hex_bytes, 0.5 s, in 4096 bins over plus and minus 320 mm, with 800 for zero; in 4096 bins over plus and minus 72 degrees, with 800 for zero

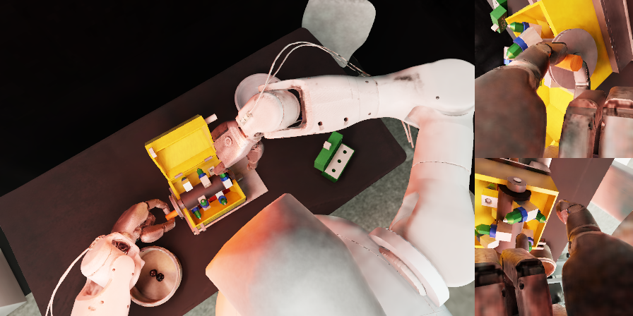R 0 810 211, 10 99 -3, 99 -10 6, 47, tips -58 -64 199, -55 -122 200, -28 -77 96, -8 -81 89, 10 -88 81. L -179 905 94, 64 76 12, -57 37 73, 14, tips -49 81 192, -48 104 192, -29 79 95, -10 81 92, 9 87 81. Camera 1038, 0 96 27, 100 0 0

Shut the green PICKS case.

8BE9F173D7708018ED777800800800800800800800800800800800800800800800800800800800800800FFF800800800800800800800800800800800800800800800
